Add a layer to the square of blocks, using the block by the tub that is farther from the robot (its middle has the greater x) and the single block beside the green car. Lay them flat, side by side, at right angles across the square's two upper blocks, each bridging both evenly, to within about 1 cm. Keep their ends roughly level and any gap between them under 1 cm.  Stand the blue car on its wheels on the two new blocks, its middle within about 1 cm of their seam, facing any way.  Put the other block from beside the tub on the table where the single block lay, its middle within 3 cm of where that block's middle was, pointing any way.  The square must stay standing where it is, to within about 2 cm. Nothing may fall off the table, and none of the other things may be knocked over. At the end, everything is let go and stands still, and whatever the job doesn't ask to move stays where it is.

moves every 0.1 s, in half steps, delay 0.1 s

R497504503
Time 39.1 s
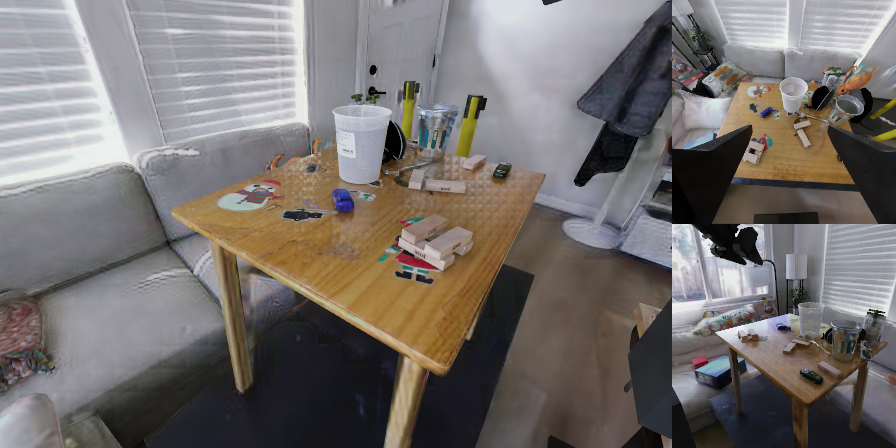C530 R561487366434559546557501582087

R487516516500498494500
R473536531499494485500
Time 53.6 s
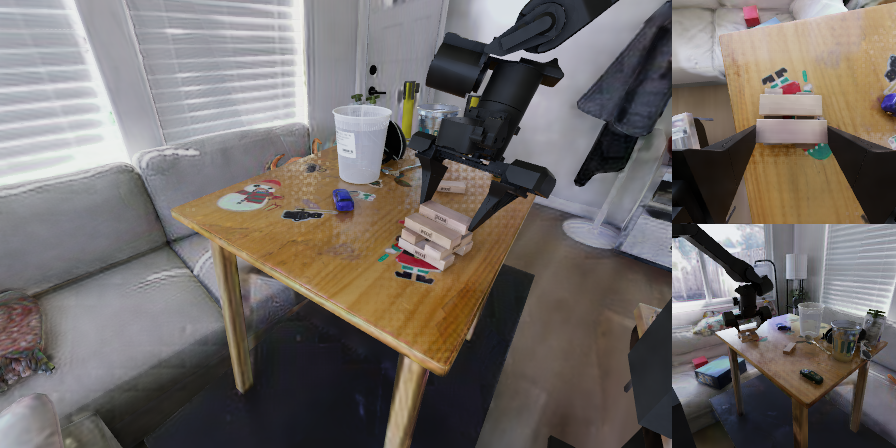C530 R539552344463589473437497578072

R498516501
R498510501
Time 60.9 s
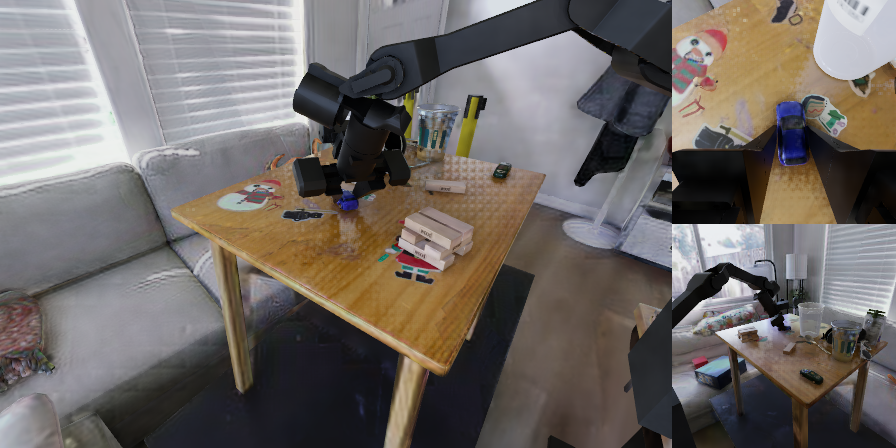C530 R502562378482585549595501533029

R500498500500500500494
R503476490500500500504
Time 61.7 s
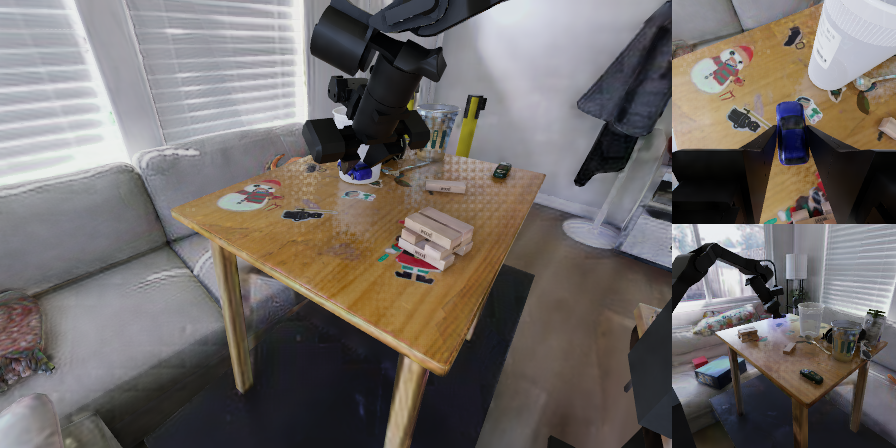C530 R506546372476585547590501544030

hold
hold
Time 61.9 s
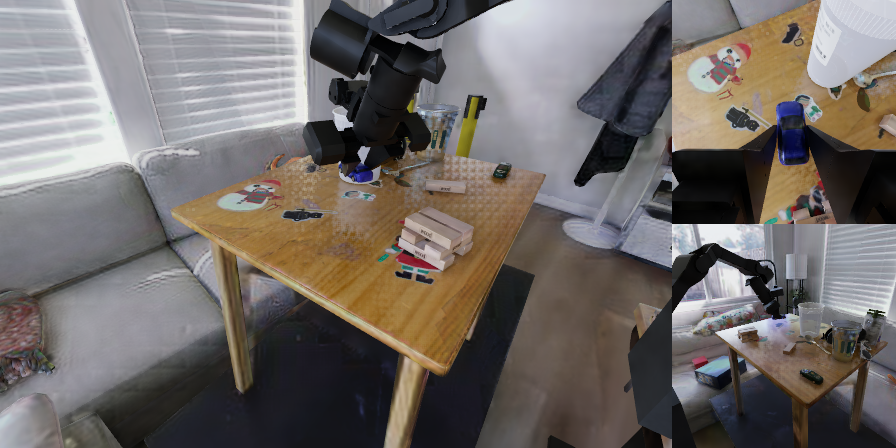C530 R507546372477585547590501543030

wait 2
R503500497
R508496486500496500500
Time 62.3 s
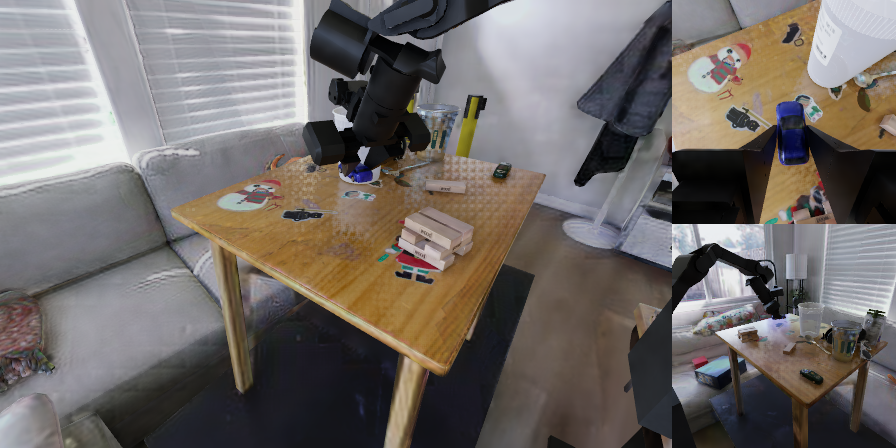C530 R507546372477585547590501543030

R513492472500494500500
R521488458500492500500
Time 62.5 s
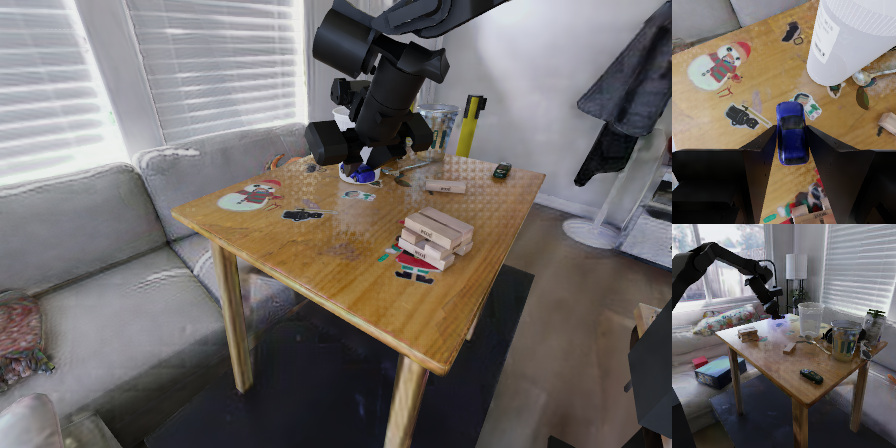C530 R508546370476585547590501544030

R530484448500490500500
R540486440500488500500
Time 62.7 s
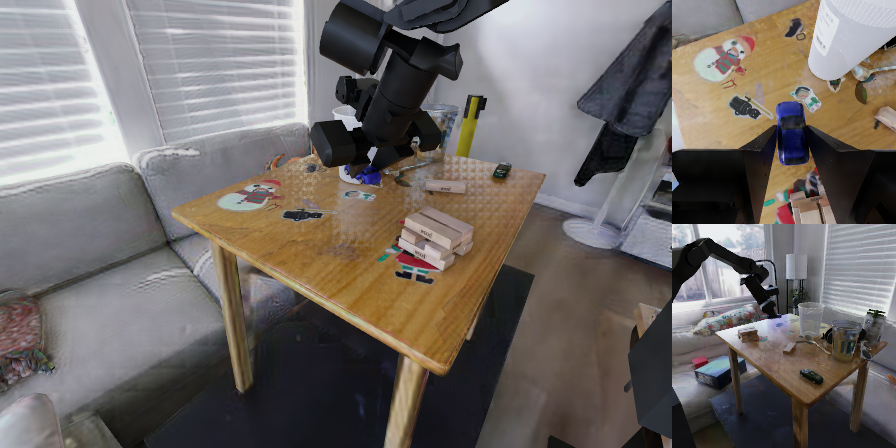C530 R510544366475585546588501547030

R548490435500488500500
R556494434500488500500
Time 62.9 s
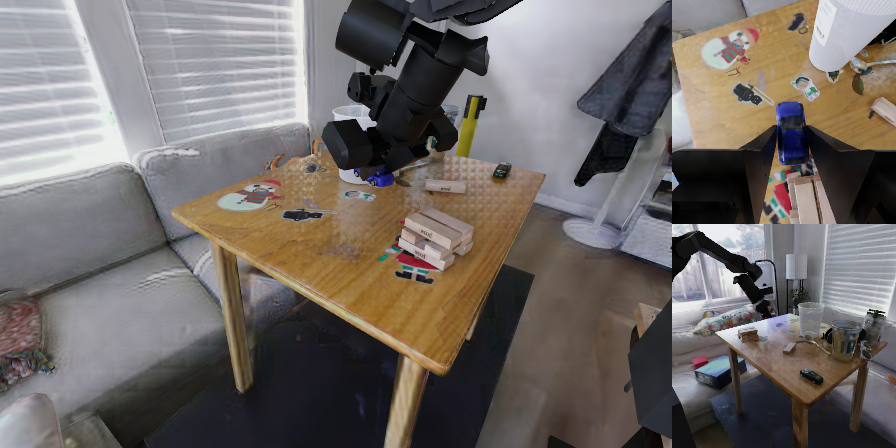C530 R516543358473585544586501552030

R562498438500488500500
R564500442501488502500
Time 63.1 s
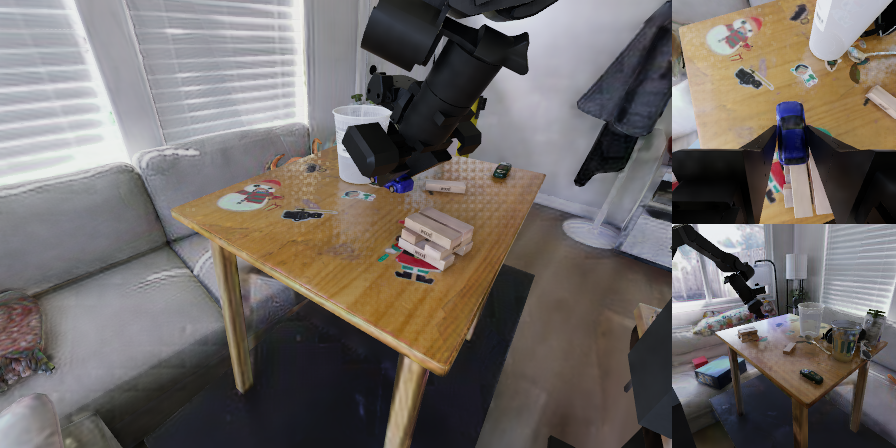C530 R522542351471585543583501555030

R566504448500488500500
R562506453500488500500
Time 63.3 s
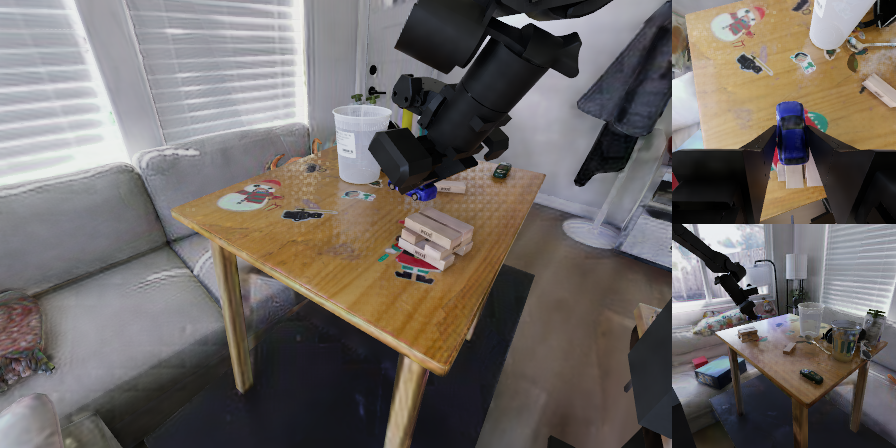C530 R527542347469585542582501558030

R552510461500490500500
R539508473500494500500
